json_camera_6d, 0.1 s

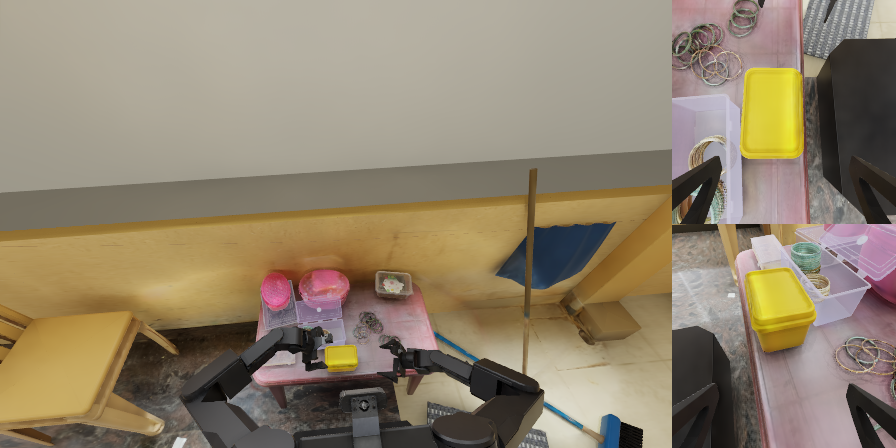R 180 540 1133, -87 18 45, 21 -70 68, 99. L -44 491 1086, 60 54 59, 6 70 -71, 99. Camera 1280, -2 -70 -71
{"right": {"position": [0.180, 0.540, 1.133], "rotation": [-0.443, -0.691, -0.572, 0.210, -0.700, 0.683], "gripper": 0.099}, "left": {"position": [-0.044, 0.491, 1.086], "rotation": [0.799, -0.460, -0.388, 0.060, 0.702, -0.709], "gripper": 0.099}}

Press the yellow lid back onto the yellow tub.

{"right": {"position": [0.180, 0.540, 1.133], "rotation": [-0.443, -0.691, -0.572, 0.210, -0.700, 0.683], "gripper": 0.100}, "left": {"position": [-0.042, 0.489, 1.084], "rotation": [0.797, -0.458, -0.395, 0.056, 0.706, -0.706], "gripper": 0.100}}
